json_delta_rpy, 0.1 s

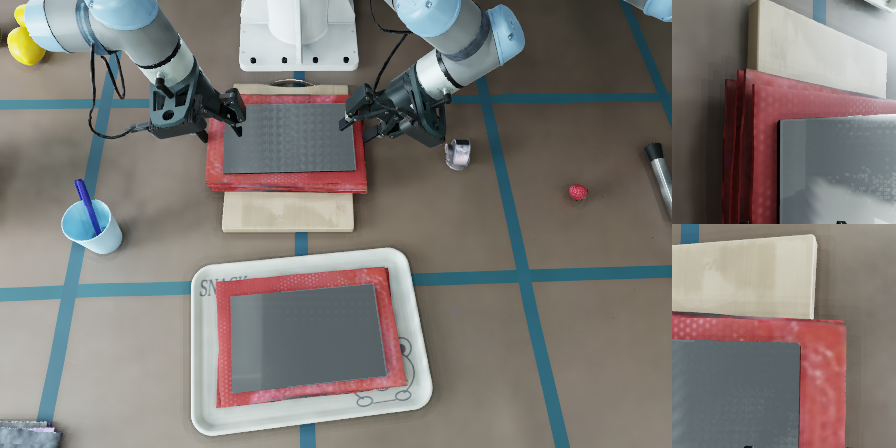R 326 -146 62, 0 26 -96, -1 -96 -26, 66. L 330 101 69, -1 -65 -76, -1 -76 65, 60. Camera 850 2 799, -41 7 -91, 6 100 5

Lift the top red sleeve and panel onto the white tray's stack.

{"right": {"position": {"x": -0.4, "y": 0.8, "z": 0.1}}, "left": {"position": {"x": 0.5, "y": -0.7, "z": 0.1}, "grip": 0.68}}
